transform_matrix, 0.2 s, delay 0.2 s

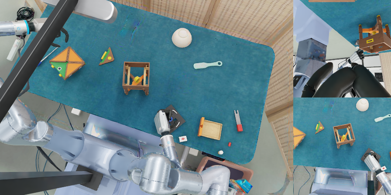R 295 -218 73, 48 -28 -83, 47 88 -3, 63, tips -26 81 131, -41 131 149, -39 76 93, -50 75 74, -64 75 60. L 396 353 279, -36 -67 -64, 88 -47 -1, 30, tips 11 94 122, 34 115 149, 30 72 85, 43 78 70, 57 75 56. Camera 7 -193 1224, 28 10 -95, 34 -94 0
right matrix: -0.736 0.472 0.485 0.295 0.379 0.881 -0.283 -0.218 -0.561 -0.025 -0.827 0.073; gripper: 0.063; thumb: -0.026 0.081 0.131; index: -0.041 0.131 0.149; middle: -0.039 0.076 0.093; ring: -0.050 0.075 0.074; little: -0.064 0.075 0.060
left matrix: 0.297 0.883 -0.364 0.396 0.569 -0.470 -0.675 0.353 -0.767 -0.007 -0.642 0.279; gripper: 0.030; thumb: 0.011 0.094 0.122; index: 0.034 0.115 0.149; middle: 0.030 0.072 0.085; ring: 0.043 0.078 0.070; little: 0.057 0.075 0.056

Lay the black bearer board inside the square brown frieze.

right matrix: -0.733 0.516 0.444 0.294 0.436 0.857 -0.275 -0.220 -0.522 -0.008 -0.853 0.060; gripper: 0.069; thumb: -0.026 0.081 0.130
left matrix: 0.297 0.883 -0.364 0.396 0.569 -0.470 -0.675 0.352 -0.767 -0.007 -0.642 0.279; gripper: 0.034; thumb: 0.011 0.094 0.121; ring: 0.043 0.079 0.070
